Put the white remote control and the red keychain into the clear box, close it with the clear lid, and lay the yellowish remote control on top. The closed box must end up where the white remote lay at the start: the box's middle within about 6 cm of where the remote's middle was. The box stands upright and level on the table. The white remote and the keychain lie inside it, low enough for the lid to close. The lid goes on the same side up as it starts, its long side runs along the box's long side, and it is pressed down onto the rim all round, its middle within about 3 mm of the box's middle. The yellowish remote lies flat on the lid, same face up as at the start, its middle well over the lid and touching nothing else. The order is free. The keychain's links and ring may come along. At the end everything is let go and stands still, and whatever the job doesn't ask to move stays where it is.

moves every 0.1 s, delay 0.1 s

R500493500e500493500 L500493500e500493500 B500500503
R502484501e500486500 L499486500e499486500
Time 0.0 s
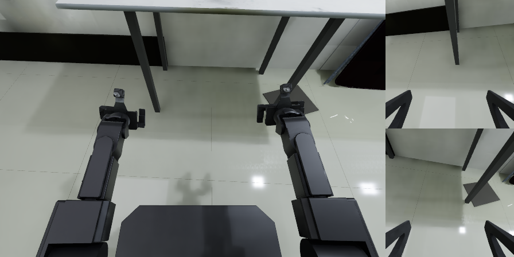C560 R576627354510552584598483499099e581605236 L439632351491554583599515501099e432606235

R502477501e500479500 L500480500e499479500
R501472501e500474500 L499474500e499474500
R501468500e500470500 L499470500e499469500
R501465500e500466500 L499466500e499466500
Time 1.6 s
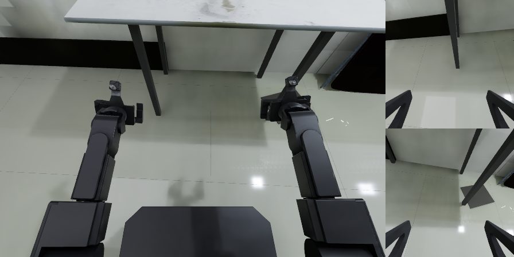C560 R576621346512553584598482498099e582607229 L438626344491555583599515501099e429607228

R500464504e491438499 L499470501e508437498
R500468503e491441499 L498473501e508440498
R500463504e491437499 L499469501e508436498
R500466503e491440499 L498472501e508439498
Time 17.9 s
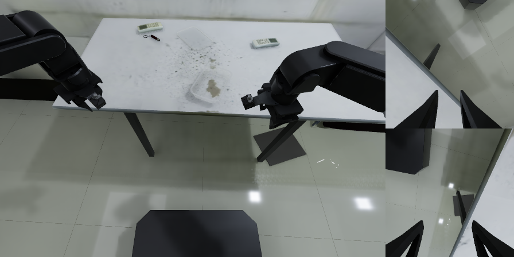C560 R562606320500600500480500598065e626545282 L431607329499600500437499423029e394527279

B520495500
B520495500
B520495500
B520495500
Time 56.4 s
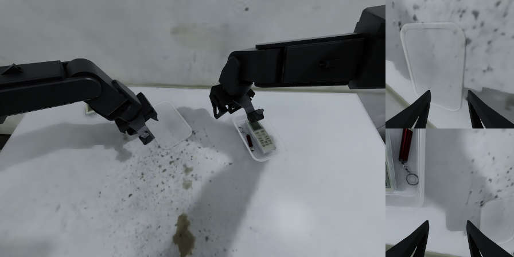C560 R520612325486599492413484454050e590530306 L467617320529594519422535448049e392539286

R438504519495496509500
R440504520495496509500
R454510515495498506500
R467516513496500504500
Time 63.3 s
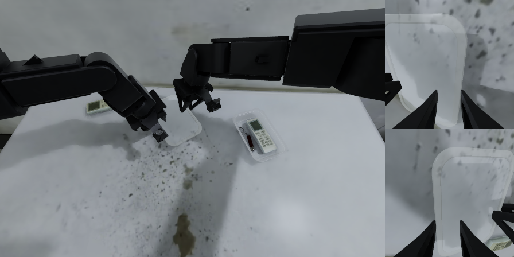C560 R496615331473595482420468450032e573538310 L477615319527595518421532448030e399541292

R534493492500503501500 L539496495501505499500
R534494492500503501500 L539497496500504499500e528514515
R534494491500503501500 L539498496500504500500
R535496491500503500500 L540500496500504499500
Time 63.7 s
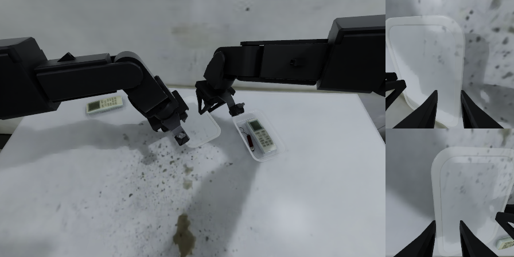C560 R511614329472595484417468454032e588537306 L491613318529594518418534454030e409544299

R534496489499503500500 L539500496500505499500
R533496490499503501500 L537500496500504500500
R533496490500503501500 L538500495500504500500
R533497489500503501500 L538501495499504500500
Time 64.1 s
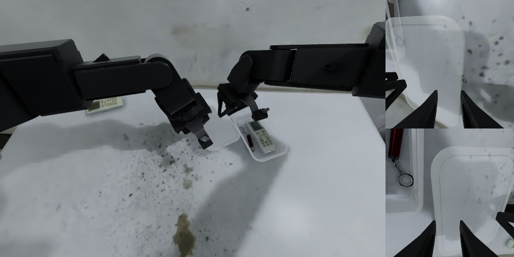C560 R526614326472595486415468459032e601535300 L505613316530594516416534459030e421548304

R533497488499502501500 L537502494499504500500
R533498488499502501500 L538502495500504501500
R533498488500502501500 L538502494500504501500
R532499488500502500500 L538502495500504500500e537508506
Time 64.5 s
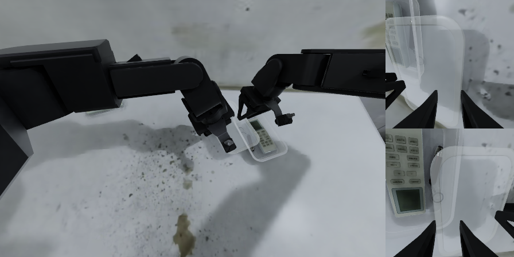C560 R539614323471595487413468463032e611533294 L518613314531594515414534463030e432550307

R517499491 L523501497
R515499493500501501500 L521500498500502500500
R516498493 L521499500
R520499492499502500500 L526499499501502500500
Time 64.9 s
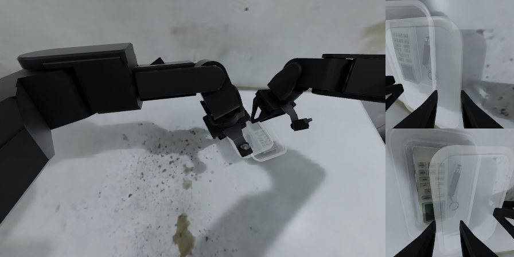C560 R549614320470595488412468465032e619531287 L528614311531594512412533466030e443552308

R516500493 L521500498
R510499494 L515500499501502500500
R507499494500500501500 L513500499
R506499495 L512500500
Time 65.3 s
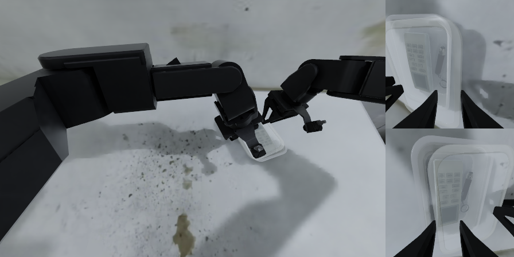C560 R556614319470595489411468468032e623530282 L535614310532594511412534467030e449552309

R506499494 L511500500
R505499495 L510500500501502501500
R505499494499500500500 L510500500
R505499495 L511500500
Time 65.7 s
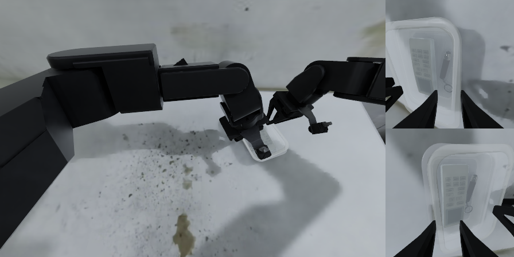C560 R559614319469595490411468468032e625529280 L538615309532594510411534468030e452552309

R503499495 L508499501
R500499496 L505498501
R498499496 L503498501
R498499496 L503498502
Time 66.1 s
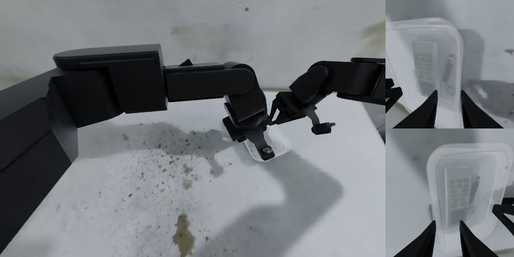C560 R561614318470595490410468469032e626529279 L540615309532594510411533469030e454552309

R498499496 L503498501
R498499496 L503498501
R498499496 L503498501
R497499496 L503498501
R498499496 L503498501
R498499496 L503498501
R498499496 L503498501
R498499496 L503498501
R498499496 L503498501
R497499496 L503498501
R498500497500500501500 L502500502501502500500
R498502497500501501500 L501501502501503500500
R498504497500503501500 L499504504502504500500
R498505497500505501500 L497506506502505501500
R498503496499503501500 L496506506502503501500
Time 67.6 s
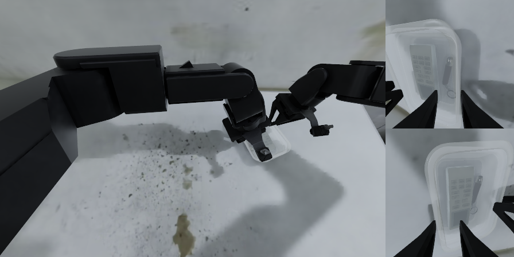C560 R561616318470595492409468472032e626530279 L540617308533594508410534473030e454552309

R498501497 L496506508503501501500
R499499499 L496504508
R499499499 L497503507
R500499499 L498502508
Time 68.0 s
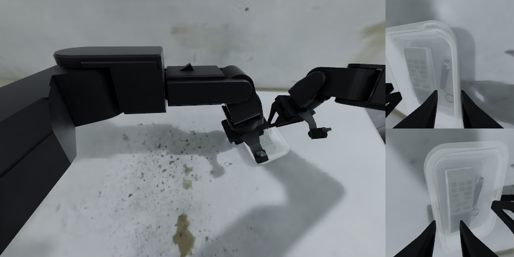C560 R561617318469595492409468473032e626531279 L540619308533594507409534475030e455552309

R501499500 L499501508
R504499501 L501501509
R506499502 L504501509
R506499502 L504500509503500501500
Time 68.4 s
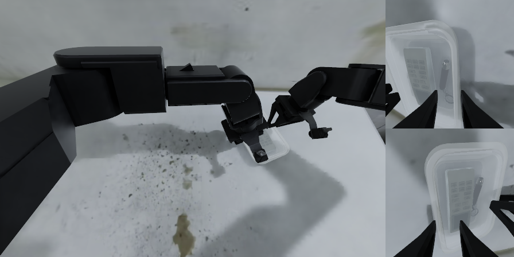C560 R561617318469595492409468473032e626531279 L540619309533594506409534475030e455552309

R505499503 L504499507503500501500
R503500502 L502499506
R503501502 L502499505
R502503501 L501498505
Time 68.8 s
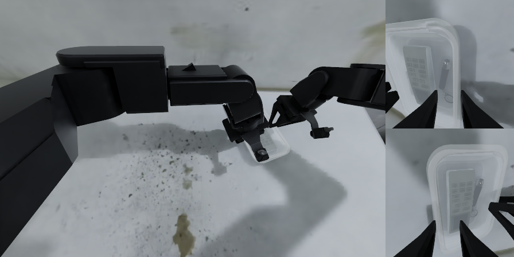C560 R562617318469595491409468473032e626531278 L541619310533594507409534475030e456551310

R502506501 L501498504
R501506501 L501498504
R501505501 L500498504
R500503501499501500510 L500498503501500501510
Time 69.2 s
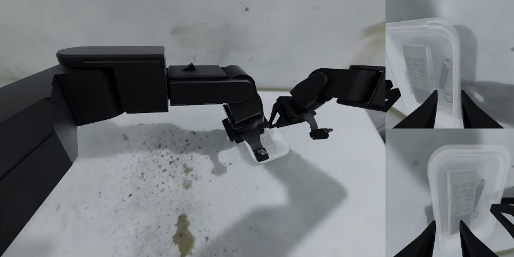C560 R562618318468594492409467473032e626531278 L541619310533594508409534475030e456551310

R500503502499501500510 L500498503501500501510
R501502502500501499506 L499499502501500501507
R503501503 L497501502
R503500504 L497501501
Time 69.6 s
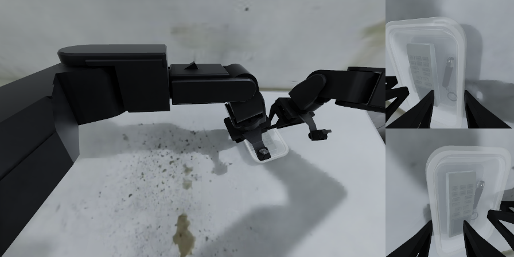C560 R561618317468594491410467473041e626532279 L542619311533594509409534475040e457551310

R502500504 L497501501
R503500504 L498500500
R503500503
R503500503
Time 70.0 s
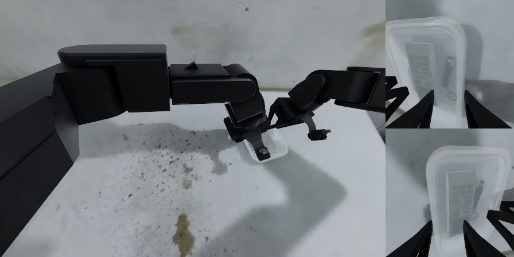C560 R561618317468594491409467473041e626532279 L541619311533594510409534475040e457551310

R502499502
R502499502
R502499502
R502499502
R502499502
R501499502
R501499502
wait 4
R500500499
R501500498
R501500498 L500499499
R501500498 L500499498
R501500498500500500490 L500499499500500500490
R501499498499500500490 L500499499499500500490
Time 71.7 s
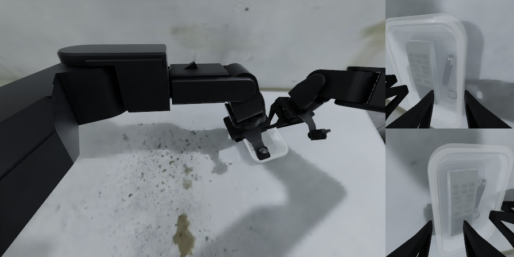C560 R562619318468594492409467474039e626532279 L541619311532594511409534475038e457551310

R501499498499500501494 L500499499499500499494
R500499497 L502499499
R500499497
R499500497 L502498499
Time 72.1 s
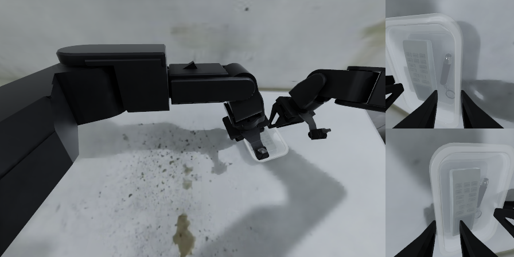C560 R562619318469595492409468474031e626532279 L540619311532594510409533475031e456551310

R499500497 L501499500
R499499498 L501499500500501500500
R498500498500501500500 L501499501
R499500499 L500500501500502500500
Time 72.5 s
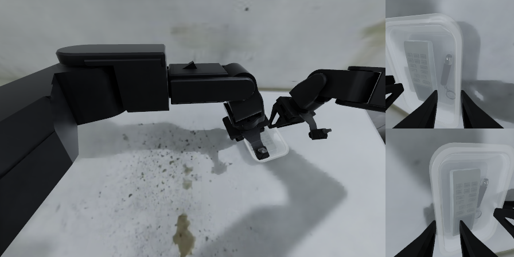C560 R563619318468595492409467474031e626532279 L541619311532594509409534475031e456551310

R499500498
L500499505
L500499504
L499499505
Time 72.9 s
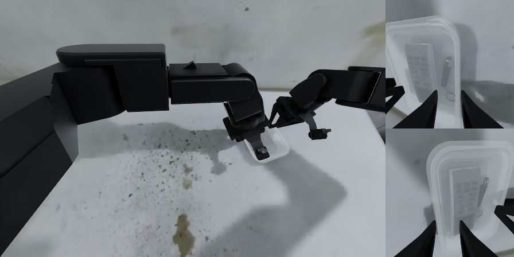C560 R563619318469595492409468475031e626532279 L541619310533594507409534476031e456551310

R499500499499500500510 L499499505502500501511
R499500499499500500510 L499499505502500501511
R501500501500501500507 L499499502501500501507
R503499503
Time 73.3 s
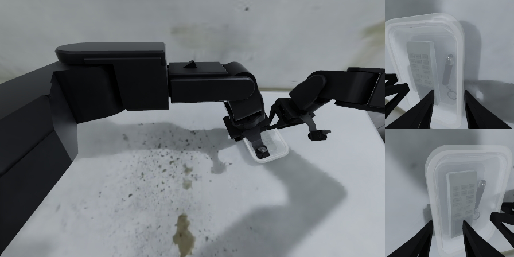C560 R562619317468594491409467475040e626532279 L541618311534594509409535476040e456550310

R503499503
R502499503
R502499503
R502500503
R501499502
R501499502
R501499502
R501499502
R501499502
R501499502
R501499502
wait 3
R500499499 L501500499
R501499498 L501500498
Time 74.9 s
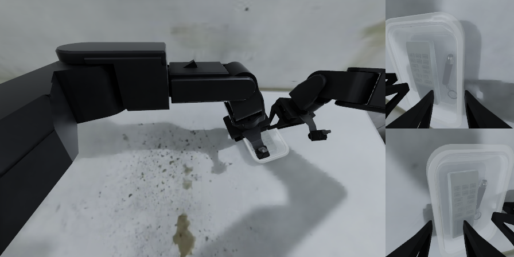C560 R562619317468594491409467476041e626532279 L541618311533594509409534476041e456550310

R500498498 L501500496
R500498497 L501500496
R500499496500499500489 L501499496499501499490
R500499497500499500489 L501499496499501499490
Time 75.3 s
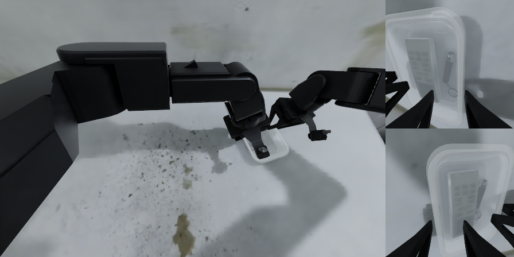C560 R562619317468594491409467476039e626532279 L541618312533594511409534477039e457550310

R500499497500499500494 L501499498500500500494
R498499497 L502498498
R497499497 L503498497
R497498498 L502499496
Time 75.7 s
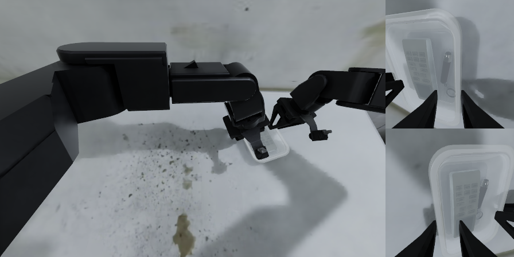C560 R563619318468594491409467476030e626532278 L541619312532594511409533477031e457550310

R498498498 L502499497
R497498498 L502499498
R497498499500500500500 L501499500
R497499500 L500499501500501499500
R498498500 L500499502
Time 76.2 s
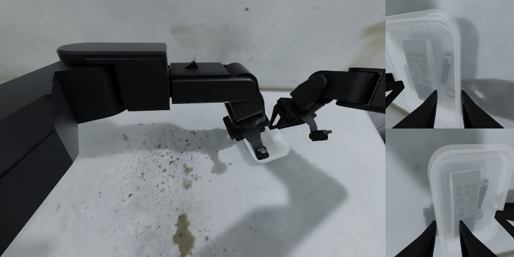C560 R563619317469595491408468477031e627532278 L541619311532594510409534477031e457550310

R498499501 L499499504
R498499501 L499498506
R498499501 L499498506
R498499501500500501511 L499498506502500500511
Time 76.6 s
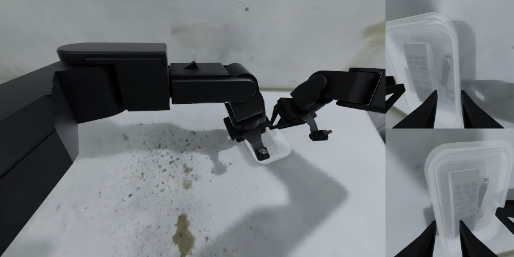C560 R563619317469595491408468477031e627532278 L541619310533594508409534477031e457550310

R498499501501500501511 L499498506502500500511
R500499501500501500506 L497499504501500501506
L497501502
R501500502 L497501502
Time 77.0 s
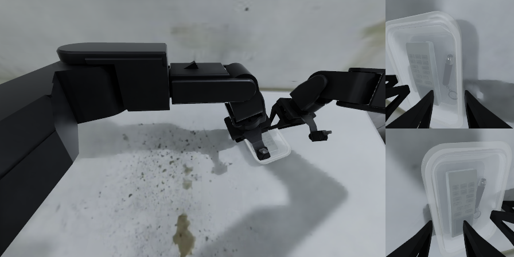C560 R562619317468594491409467476041e627532278 L542618311534594508409535477041e457550310

L497500503
L498500502
L498500502
L499499502
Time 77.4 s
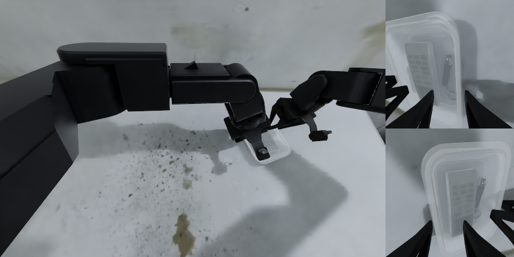C560 R562619317468594491409467476041e627532278 L542619311534594508409535477041e457550310

L499499502
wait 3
R502501501 L499501500
R503502501 L498502499
R504505501 L497505498
R505507501 L495508498
R505510500 L494509498
R504511498 L495508498
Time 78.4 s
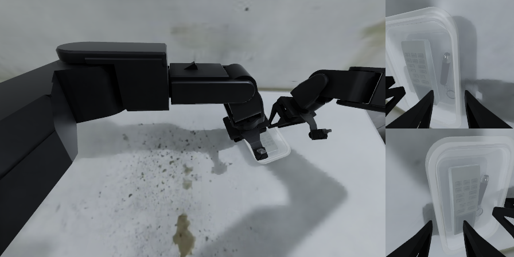C560 R563619319467594492409466476041e626532278 L541620312533594510409534478041e457550310

R503509496 L498507496
R502507496 L498506495
R502505497 L498504496
R502505496 L499503497
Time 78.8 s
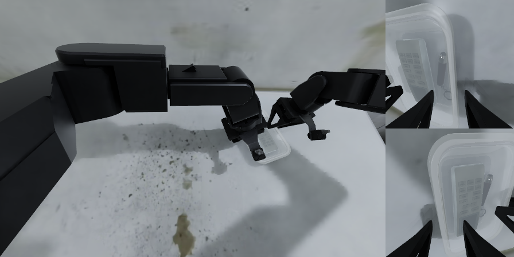C560 R564621319467594492409466477041e626532278 L540621311533594510409534478041e456550310

R502505496 L499503497
R502505496 L499503497
R502499498 L499498498
R502494498 L498494498
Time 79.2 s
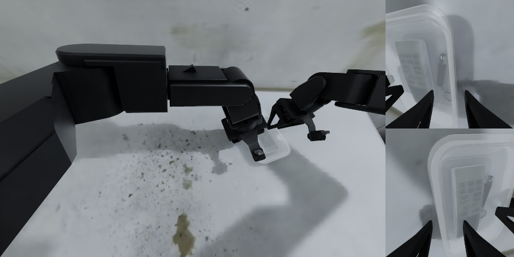C560 R563621319467594492409466476041e626533278 L540621311533594510409535478041e456551310

R501484499 L499484498
R501474500 L500475499
R499472501 L504474500
R500476502 L504477502
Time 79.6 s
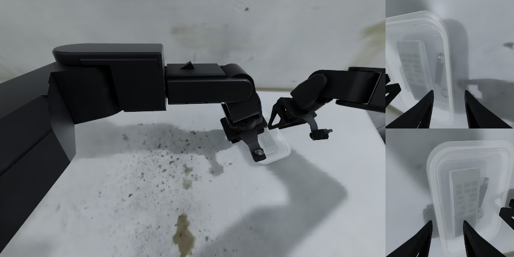C560 R564618318469594490408467477041e626532278 L539618310532594509408533477041e455550310

R501485500 L503486501
R499488500 L502492500
R500489500 L502493500
R501489501 L502493500
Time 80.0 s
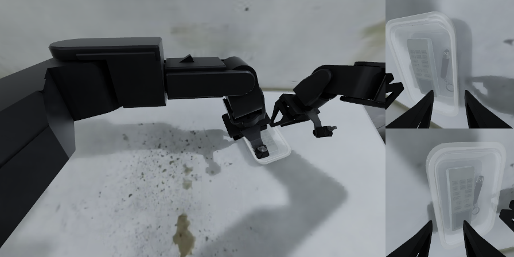C560 R564616318469594490409467476041e627530278 L539615310532594509409534478041e455549310

R501490501 L502493500
R501490502 L502493500
R500492501 L501495501
R499496500 L501497500
R500498500
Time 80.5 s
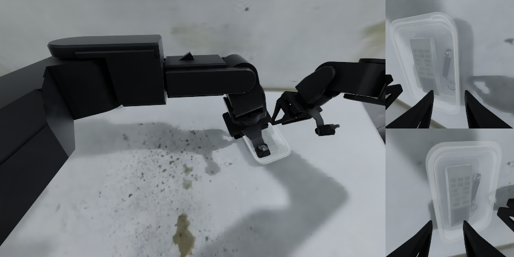C560 R564614318468594491409467476041e628529277 L540613310533594509409534478041e455548311

hold
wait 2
R500501499500499500509 L501500499500499500509
R500503498500498500509 L502502499500498500509
R500505497500496499505 L504505498500497500505
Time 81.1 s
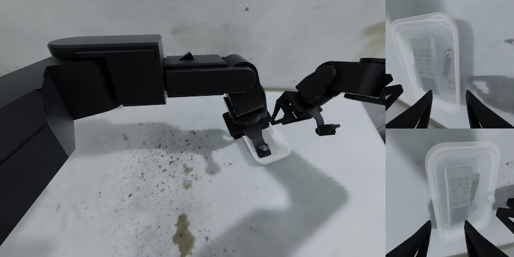C560 R563613318467594491409466476046e628529277 L540613311533594510409534477046e455548311

R501507496500495499500 L505507497499496500500
R501509497500495499500 L506509494498495500500
R501510497499497498500 L507509495498496500500
R502511498499497498500 L508507496499497500500
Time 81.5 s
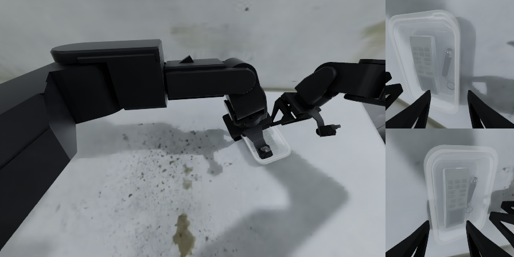C560 R562613317467594490411465470049e628529277 L540614310532594512410534473049e455550310

R502511498500497498500 L507506498500496500500
R502510499 L506506496498498500500
R501509499 L505505496
R501508499 L504503499
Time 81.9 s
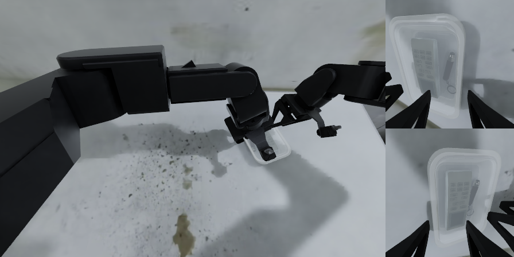C560 R563614317468594489412466468049e628529277 L541615310532594512411534470049e455552309

R501508499 L503503499
R501508499 L503503499
R501508499 L503503499
R500507499 L503503498
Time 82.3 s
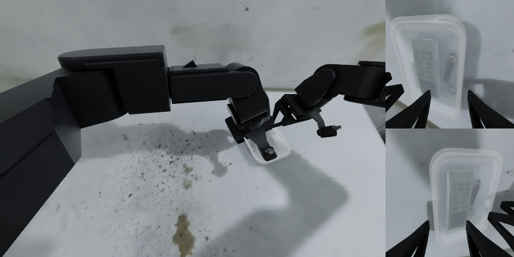C560 R563615317468594490411467468049e628529277 L542615310532594512411534470049e456552309

R499505498 L501502499
R500503499
hold
hold
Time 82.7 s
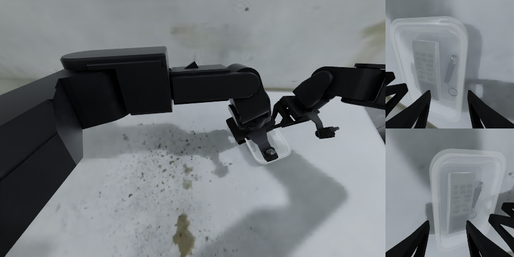C560 R563616316469594489411467468049e627530278 L542616309532594512411534470049e457553309

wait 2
R499500499 L501501500
R499501500 L501502500
R498503499 L502504499
R498504500 L503505499
R498505499 L502505501
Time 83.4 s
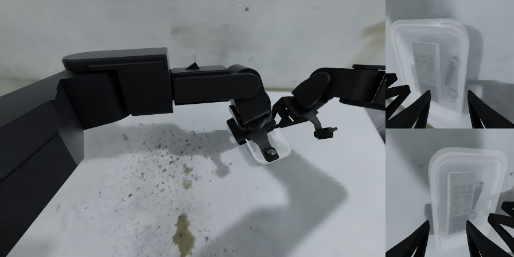C560 R563617316469594489411467468049e627530278 L543617309532594511411534469049e457553309

R499505500 L501504501
R499503500 L499503501
L499502500
hold
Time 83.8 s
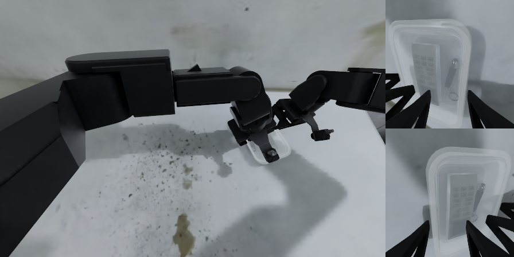C560 R562619316469594489411467468049e626531279 L544618309532594511411534469049e458554309

hold
R500500500500500500492 L500500501501500500492
R500500500500500500492 L500500501501500500492
R500500500500500500495 L500500500500500500495
R498499499
